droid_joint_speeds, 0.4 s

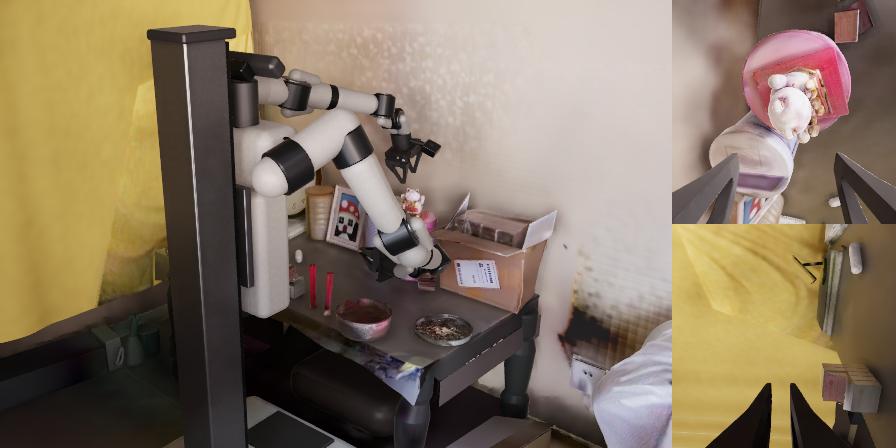R joints -21 19 -32 -61 73 56 -57, 435 32 136, 9 99 6, 1 6 -100, 11. L joints -82 -8 -77 -24 16 27 -58, 635 32 309, 26 -4 -96, -96 -11 -26, 61. Camera -1063 -1122 905, 72 60 -34, 64 -77 0

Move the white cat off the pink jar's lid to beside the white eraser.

[0.00, 0.00, 0.00, 0.00, 0.00, 0.00, 0.00, 0.87, 0.43, -0.19, 1.41, -0.05, -1.30, 0.71, -0.02, 0.32]
